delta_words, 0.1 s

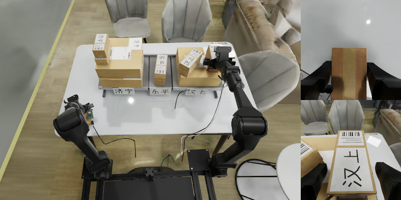R 351 678 646, 4 52 86, 100 -2 -3, 82. L -425 930 450, -18 93 33, 88 0 48, 56. Camera 954, -1 87 50, 100 1 0

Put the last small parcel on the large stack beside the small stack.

R up 3 near 5 tipaway 0 open 1 L right 13 up 19 away 1 ccw 1 tipright 2 close 11
